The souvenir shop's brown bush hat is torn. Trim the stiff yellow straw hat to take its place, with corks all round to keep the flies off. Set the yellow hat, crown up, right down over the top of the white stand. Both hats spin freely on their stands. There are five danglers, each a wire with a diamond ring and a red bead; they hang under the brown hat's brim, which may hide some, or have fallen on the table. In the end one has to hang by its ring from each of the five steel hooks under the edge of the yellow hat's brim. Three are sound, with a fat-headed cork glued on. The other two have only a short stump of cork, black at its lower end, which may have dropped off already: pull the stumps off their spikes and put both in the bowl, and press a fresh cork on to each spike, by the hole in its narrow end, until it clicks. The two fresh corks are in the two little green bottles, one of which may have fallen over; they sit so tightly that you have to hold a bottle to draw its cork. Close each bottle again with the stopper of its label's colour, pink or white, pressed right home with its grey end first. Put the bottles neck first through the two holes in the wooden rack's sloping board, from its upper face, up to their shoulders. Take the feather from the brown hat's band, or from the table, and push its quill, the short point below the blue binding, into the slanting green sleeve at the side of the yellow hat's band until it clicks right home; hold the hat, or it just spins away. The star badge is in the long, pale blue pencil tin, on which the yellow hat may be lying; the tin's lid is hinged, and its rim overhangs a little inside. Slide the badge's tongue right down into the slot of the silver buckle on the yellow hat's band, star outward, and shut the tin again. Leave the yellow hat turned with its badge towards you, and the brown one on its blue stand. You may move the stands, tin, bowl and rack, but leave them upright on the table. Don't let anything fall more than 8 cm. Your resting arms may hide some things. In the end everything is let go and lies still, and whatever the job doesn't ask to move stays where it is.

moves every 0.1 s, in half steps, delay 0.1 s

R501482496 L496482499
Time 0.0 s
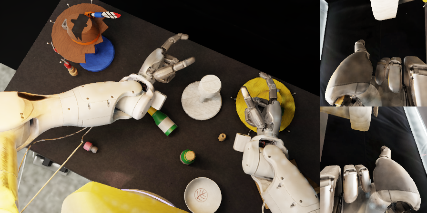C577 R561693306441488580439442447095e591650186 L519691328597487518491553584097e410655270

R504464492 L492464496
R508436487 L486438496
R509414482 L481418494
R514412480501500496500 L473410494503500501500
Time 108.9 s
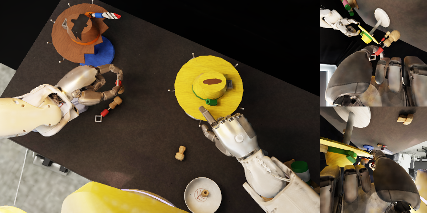C577 R530695284455573551511561422037e595630190 L468692306584554500500499600011e378615258

R453502512 L556532521497510499492
R447500518 L577544527493504492492
R454500520 L590552535492504488492
R464500519 L596554546494504487492
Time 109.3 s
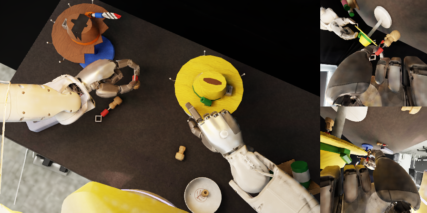C577 R519696287455573551511561422037e592632195 L484701314587549494506502600011e393620270

R485500501 L581542538499504490492e563568529
R501500485e509508482 L565528531502504493492e545560514
R504500488e507510483 L546516512
L539504489
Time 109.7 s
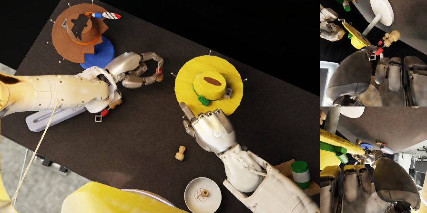C577 R517695286455573551511561422037e591633196 L497707320589545492508502600011e405631276

L520502491
L506502498e495508497
L498500501e492506496
hold
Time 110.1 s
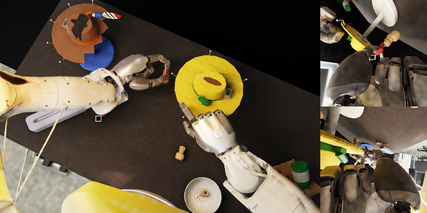C577 R517695286455573551511561422037e592634196 L501707319589545492508502600011e407632277

hold
hold
hold
hold
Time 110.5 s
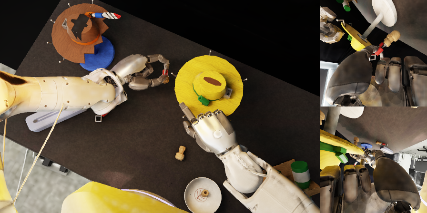C577 R517695286455573551511561422037e592633195 L501707319589545492508502600011e407633277

R496484495 L509504495500498500492
R494468487 L518508490500496500492
R494464487 L521508489
R494466489 L520508491
R498482494 L519512494e503520497
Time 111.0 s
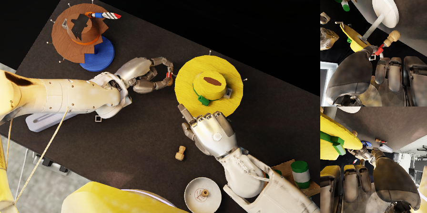C577 R516689284455573551511561422037e593631193 L504709317589545493507502600011e409634277

R500494500 L517514494e503524495
L511518494
Re502512493 L511516494
Re502512493 L508510497
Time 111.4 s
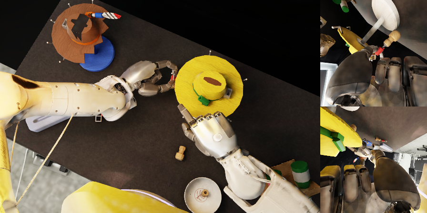C577 R516688283455573551511561422037e594630192 L508712316589545493507502600011e411638277

hold
hold
hold
hold
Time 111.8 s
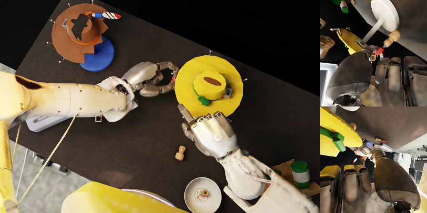C577 R516688283455573551511561422037e594631192 L508713316589545493507502600011e412638277

L500500500500498500532
L500500500500498500532
L500500500500500500521
hold
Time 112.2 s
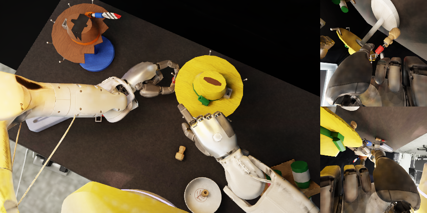C577 R516688283455573551511561422037e594631192 L508712316589545494506502600036e412638277

hold
hold
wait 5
R513492513497506503507 L480498505
R525484525492512509507 L460494507
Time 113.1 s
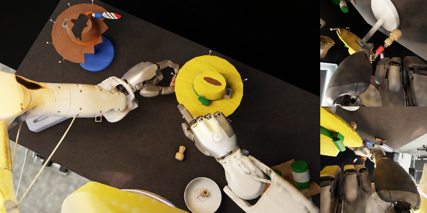C577 R516687284455573551510561421038e594631192 L508712316589545494506502600037e410638277

R546472548485516511524 L453470510495508504500
R562464564477520514522 L453448512492516507500
R562468565460508501526 L467408515487530513500
R557480561444494490517 L487378511483542518500
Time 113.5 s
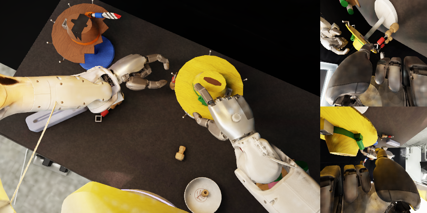C577 R527683295455578543496547412065e593627193 L499703318586548482516507598037e403629275

R546480554445488487520 L484376522489538523500
R539486548446484484514 L474390528493532528500
R526492533461488490511 L457416542506520536500
R511494521475492494506 L445434555517512543500
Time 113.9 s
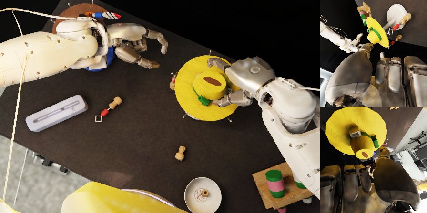C577 R538680306462592505507508401089e586618205 L494679323567561458538520590037e398613273

R505498509488496496500 L428456569530502551500
L417472579540494556500
L412478583545490557500
L412480583545492557500
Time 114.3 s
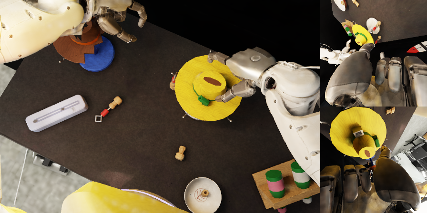C577 R538680308464593496510500401093e582617210 L477670338536590477531512594037e398602270

L422498569539500559495
L431514557536506562495
L445530538526512559500
L461542522518516553500
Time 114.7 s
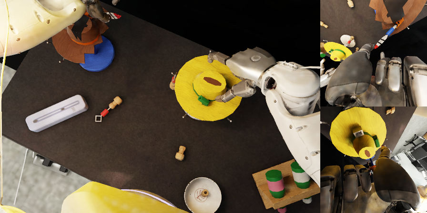C577 R538680308464593496510500401093e582617210 L460671353492600505531497595034e403596270

L473536513513512538500
L484522508508508525500
L493510504503504514500
hold
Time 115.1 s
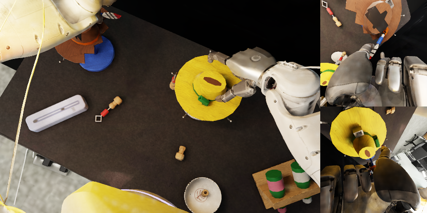C577 R539680308464593496510500400093e582617210 L455676355469594515539498592034e410594272

hold
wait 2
R501514502 L492514503499498498500
R499528503 L487528504
R496536499 L485534507499498496500
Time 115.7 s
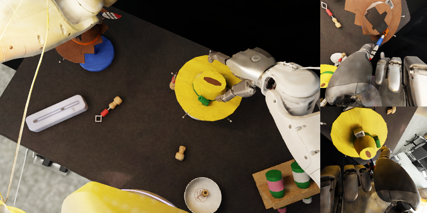C577 R539682308464593496510500400093e582618211 L454679356468594515539499592034e410595273

R496536499 L485536507
R497532499 L489532504
R497528499 L491526505
R498516501498500501460 L495514504500500500468
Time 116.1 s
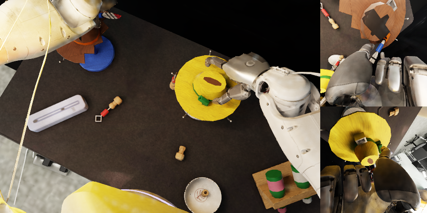C577 R538689308464593496510500400093e581621212 L452686357470594514538499592034e410598274

R498504501498500501460 L498504501500500500468
R497500499500498500460 L500500500500500500493
R499500498500498500460 L501500502500500500493
R499500498500500500460 L501500502500500500493
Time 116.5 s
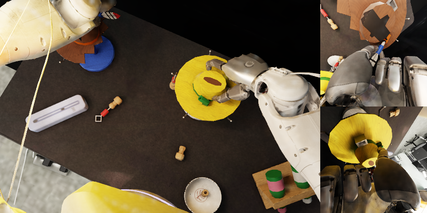C577 R538690308464593496510499400074e581622212 L451687357469594513538499592011e410599275

hold
hold
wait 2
R499500498500510500490 L511492496
R499500498500520500490 L520484491
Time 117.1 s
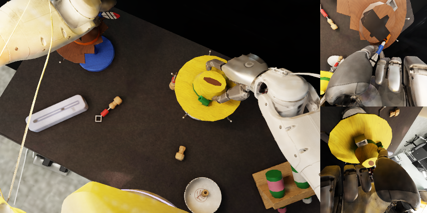C577 R538690308464593497507499400074e582622211 L452686357469594513538499592011e411599275

R499500498500532500490 L524482490
R499500496500540500490 L525482492
R501500496500540500490 L525482492
R501500496502540499490 L522484490
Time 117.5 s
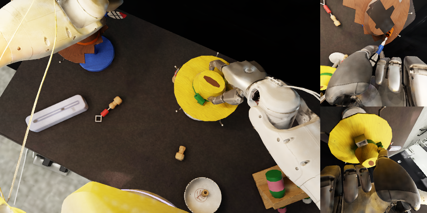C577 R538690307464593505484499401074e585622208 L457683355470594513538499592011e412597274

R501500497502532499490 L511492494
R502500499500524500490
R503500501500514500490
hold
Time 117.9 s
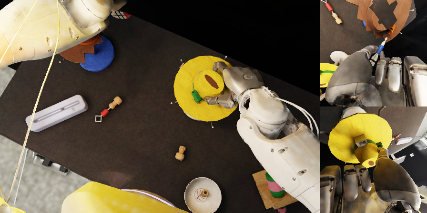C577 R538690306465593513463499407074e586622206 L459681354470594513538499592011e413596274

R504500501
R504500501
R503500501
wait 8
L510498492495496491493
L520498485490492482493
L537496473479486469493
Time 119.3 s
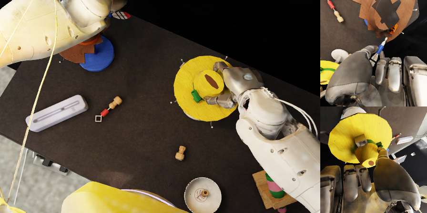C577 R538690306465593513463499407074e586623206 L461681353475597509535500594011e411597274

L550496460471482457493
L558494453466478450493
L565494448462474445493
L565494448462474443493
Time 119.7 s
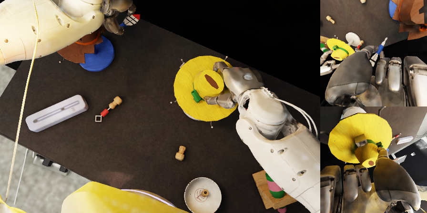C577 R538690306465593513463499407074e586623206 L472681343508599486523512597011e407600274

L564494451462474445493
L565492448462474445493
L565494448462474443493
L564494451462474443493
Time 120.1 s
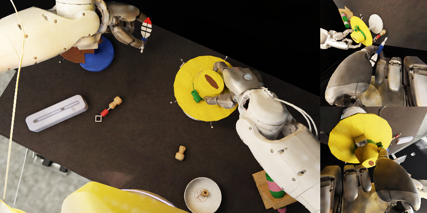C577 R538690306465593513463499407074e586623206 L487680331552578465513533593011e401607273

L563494449462474445493
L565494448462474443493
L563494449462474443493
L554500454470480455493
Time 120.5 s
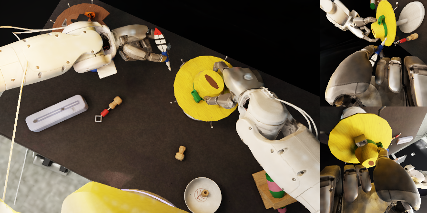C577 R538690306465593513463499407074e586623206 L502678320585535462515554583011e398616273

L547508459476484468493
L537514466488492483493
L525522473
L513512487
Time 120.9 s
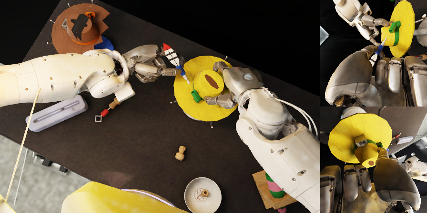C577 R538690306465593513463499407074e586622206 L512681311593513467519562576011e400623274

L503502497
hold
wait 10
L500506494
L502512489498502501493
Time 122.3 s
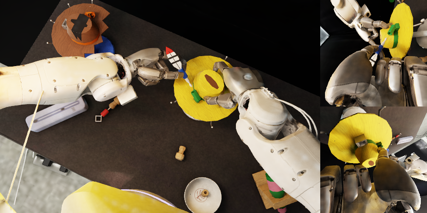C577 R538690306465593513463499407074e586622206 L512681310593513467519562577011e400623275

L501510491
L501504496
hold
hold
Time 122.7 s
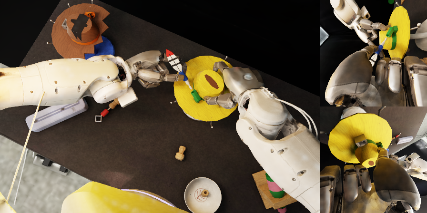C577 R538690306465593513463499407074e586622206 L512683309593513466519562576011e401624275

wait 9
L505502496
L508506491
L508508493
L506508494
L506508494
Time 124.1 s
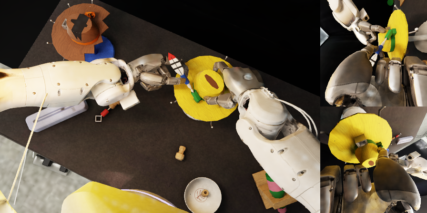C577 R538690306465593513463499407074e586622206 L514684307593513466520562576011e402625275

L508508491
L509508490
L509510489
L508508491
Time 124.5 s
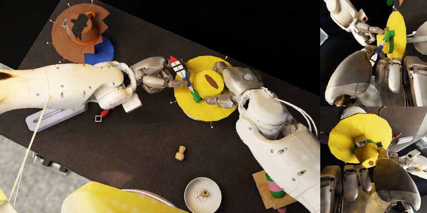C577 R538690306465593513463499407074e586623206 L515686305593513466519562576011e403625276

L506506492
L504506494
L504506494
L503502495
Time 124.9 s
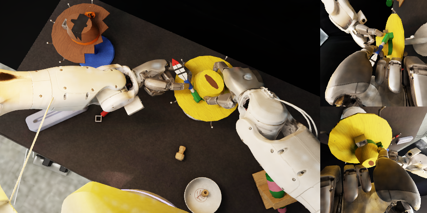C577 R538690306466593513463499407074e586623206 L516687304593513466519562576011e404626276

L501502497
L501502497
L501502496
L501502497
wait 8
L501500496499502503525
L501500496499502503525
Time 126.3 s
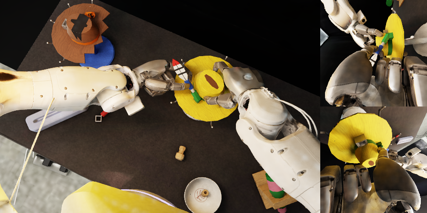C577 R538690306466593513463499407074e586622206 L517687304593513466519562576012e404626276

L501502497500502500517
hold
hold
hold
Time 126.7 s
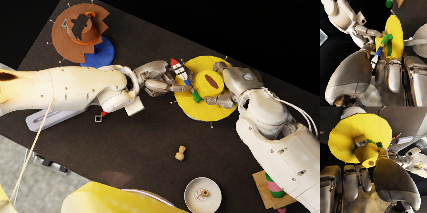C577 R538690306466593513463499407074e586623206 L517688304593513465520562576030e404626276

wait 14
R503500501500500500524
R503500501500500500524
R503500501499500498520
hold
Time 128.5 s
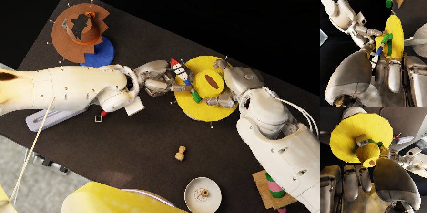C577 R539690306466593513462499407091e586622206 L517688304593513465520562576030e404626276

hold
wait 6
R500486500 L485492505
R502472499 L468486511
R511458496 L446478521499498498500
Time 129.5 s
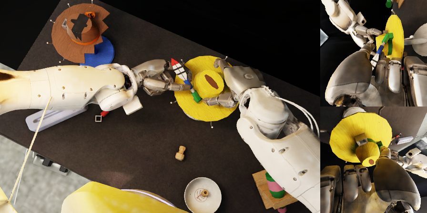C577 R538688306466593513463499407093e586621205 L515686304593513465520562576030e402625275

R521450493 L429470528
R542466486 L409470537500494494500
R558486478 L395470540500488487500
R549498481 L387472540499486485500
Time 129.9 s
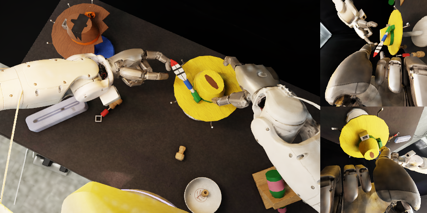C577 R545681303466593513463499407093e589618201 L498680311594509468520562576030e390623269

R532500487 L386472543499488484500
R515500493 L386476543497486486493
R504500499 L383480542498484488493
L383484540496482489494
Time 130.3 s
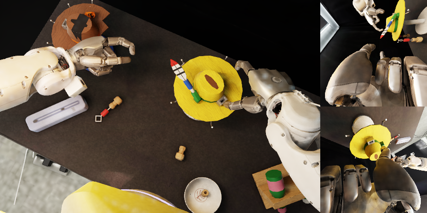C577 R551680301466593513462499407093e592618197 L474675320597498477519561577027e378623258

L383488540496482489500
L381492540494482489500
L382496538493482492500
L386508537492482494493
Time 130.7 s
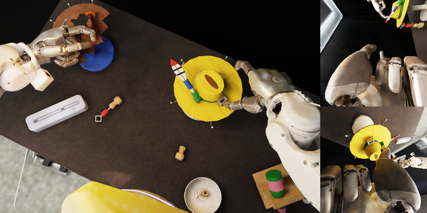C577 R551680301466593513463499407093e592618197 L448673328599490490514562577021e372624250

L388518536490482495493
L396534535486484496500
Re498490501 L400546534482484498500
Re498490501 L408562533477486499500
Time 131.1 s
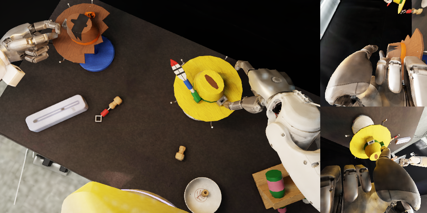C577 R551681301466593513463499407093e592617197 L424678336599487505506569572013e371625250

L414574531475488500500
L421578529473490501496
L423578528473492503500
L467554522482496502500
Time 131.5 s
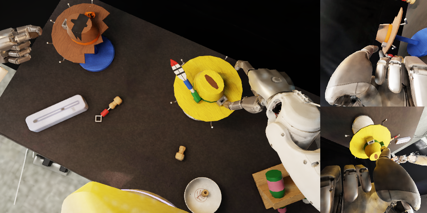C577 R551680301466593513463499407093e591617197 L405693343598489516499582558009e378629258

L509532514490498501500
L532512508496496501500
L545502502
L527496487500492500500
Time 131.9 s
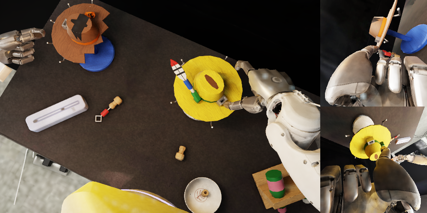C577 R551680301466593513463499407093e591616197 L407699346598492519497586552007e382633261

L510498473500488500500
L506496462502482499500
L512498454502478499500
L519498449500476500500
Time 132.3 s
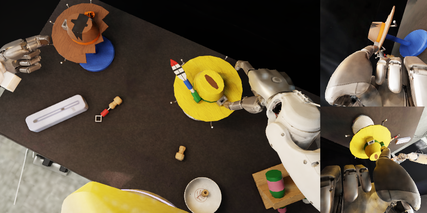C577 R551680301466593513463499407093e591616197 L412699337595492531491586551007e374627252

L525498449500476500500
L532498451502476499500
L535498454502474499500
L543498460499474498500
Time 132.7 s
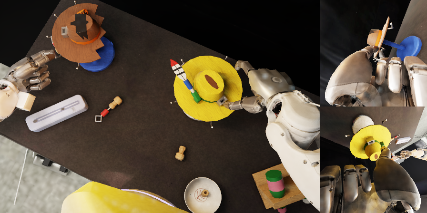C577 R551680301466593513463499407093e591616197 L419699328588491546483585549007e367624243

L545500466500476500500
L540500474500480500500
L533500480500484500500
L510502486500492500500
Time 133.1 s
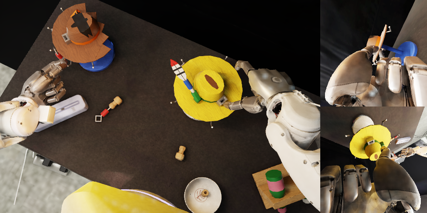C577 R551680301466593513463499407093e591616197 L428698321579491560475585546007e366624241

L488502489
L487500494
L496500499
hold
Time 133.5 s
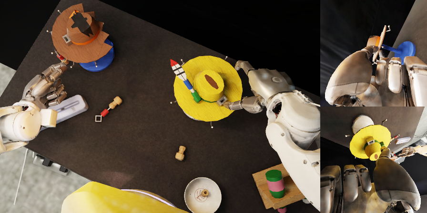C577 R551680301466593513463499407093e591616197 L427699320578491562474585545007e366624240

hold
hold
hold
hold
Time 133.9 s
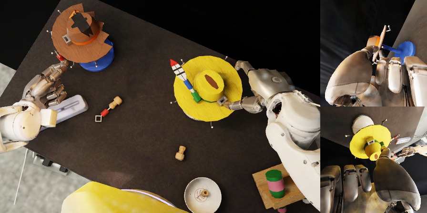C577 R551680301466593513463499407093e591616197 L427699320578491562474585545007e366624240

hold
hold
hold
hold
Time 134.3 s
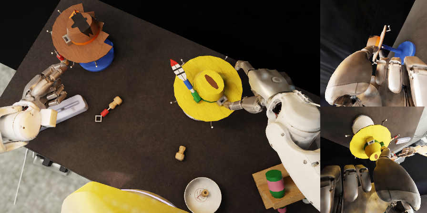C577 R551680301466593513463499407093e591616197 L427699320578491562474585545007e366624240

hold
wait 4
L489502485
L477504470
L471510476506506517500
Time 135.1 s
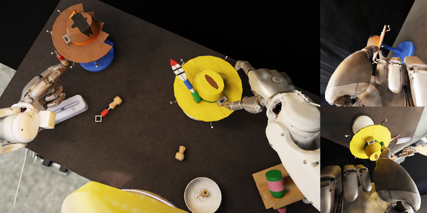C577 R551680301466593513463499407093e591616197 L426699318578491562475585545007e365624239

L468514486511510532500
L468520506519514549510
L472524524523518562510
L475524527524520566512
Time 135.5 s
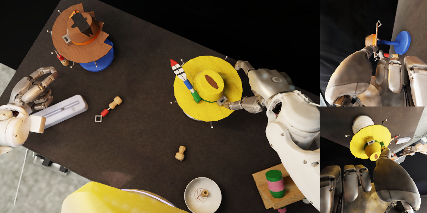C577 R551680301466593513463499407093e591616197 L419703317584509554456569557012e364623236

L475524527524520566509
L475524527524520564512
L475522527524520564509
L477520527522518558510
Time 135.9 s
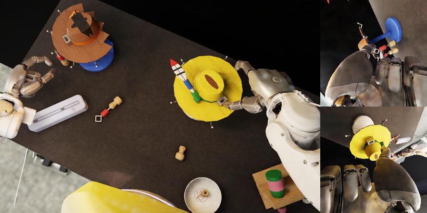C577 R551680301466593513463499407093e591616197 L412708323579541546441530575028e366624239

L481518524520516552507
L488514515515512537505
L493508511510508522500
L496504506504504511500
